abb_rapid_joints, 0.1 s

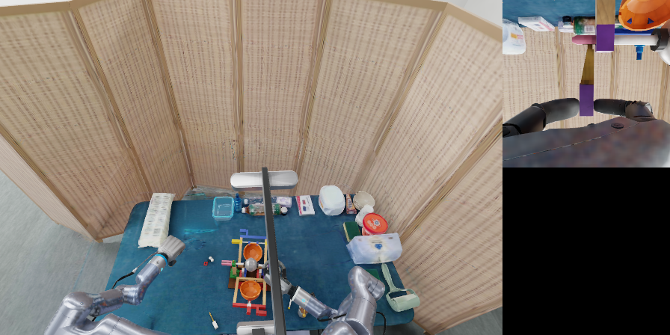R joints 46 -93 -15 -94 -94 86 -124, 363 -92 202, 96 -10 -27, 11 99 0, 13, tips -10 102 112, -23 123 133, -28 81 85, -45 83 78, -63 85 72. L joints -30 -41 -19 -111 64 31 36, 400 328 183, 0 0 -100, 91 -42 0, 24, tips -5 93 119, 14 119 146, 16 84 79, 34 90 74, 51 88 66. Camera -97 30 1247, 69 -3 -72, -4 -100 0
T_ROB_R: MoveAbsJ [46.3,-93.3,-14.8,-94.5,-94.1,86.0,-124.2], vmax, fine, tool0;
T_ROB_R: g_MoveTo 13.1;
T_ROB_R: Set_thumb [-9.5,102.1,111.8];
T_ROB_R: Set_index [-23.2,123.1,132.8];
T_ROB_R: Set_middle [-28.2,81.5,85.3];
T_ROB_R: Set_ring [-45.1,82.5,77.8];
T_ROB_R: Set_little [-63.1,85.3,72.5];
T_ROB_L: MoveAbsJ [-30.1,-40.9,-18.5,-110.8,64.4,31.4,36.1], vmax, fine, tool0;
T_ROB_L: g_MoveTo 24.3;
T_ROB_L: Set_thumb [-4.9,92.9,118.7];
T_ROB_L: Set_index [14.3,119.4,146.0];
T_ROB_L: Set_middle [16.3,84.2,79.4];
T_ROB_L: Set_ring [34.2,89.6,73.7];
T_ROB_L: Set_little [51.5,87.6,66.3];

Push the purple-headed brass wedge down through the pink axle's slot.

T_ROB_R: MoveAbsJ [46.2,-93.7,-14.9,-93.8,-94.2,86.0,-123.8], vmax, fine, tool0;
T_ROB_R: g_MoveTo 0.0;
T_ROB_R: Set_thumb [-9.6,102.0,112.0];
T_ROB_R: Set_index [-23.2,123.0,132.7];
T_ROB_R: Set_little [-63.2,85.3,72.5];
T_ROB_L: g_MoveTo 28.9;
T_ROB_L: Set_thumb [-5.0,93.0,118.4];
T_ROB_L: Set_index [14.3,118.6,145.7];
